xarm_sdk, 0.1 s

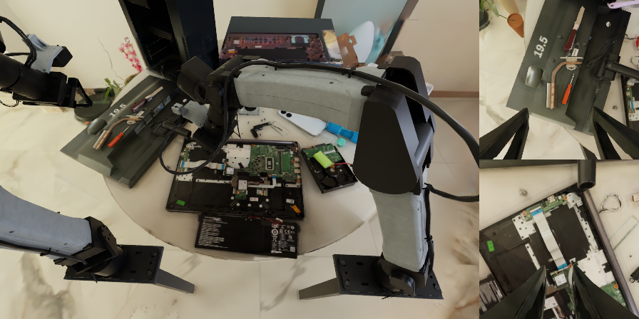R 274 103 105, 14 31 -94, 90 -43 0, 31. L 323 433 209, 49 -4 -87, -8 -100 0, 71. Camera -77 -2 556, 57 5 -82, 5 -100 -3
right.set_servo_cartesian([274.2, 103.1, 105.0, -179.7, -19.8, 64.4])
right.set_gripper_position(272)
left.set_servo_cartesian([322.6, 433.4, 209.3, 180.0, -29.5, -4.5])
left.set_gripper_position(611)

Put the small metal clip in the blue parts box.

right.set_servo_cartesian([267.3, 142.6, 107.8, -179.7, -23.7, 63.6])
left.set_servo_cartesian([322.6, 433.4, 209.2, 180.0, -29.4, -4.5])
left.set_gripper_position(610)
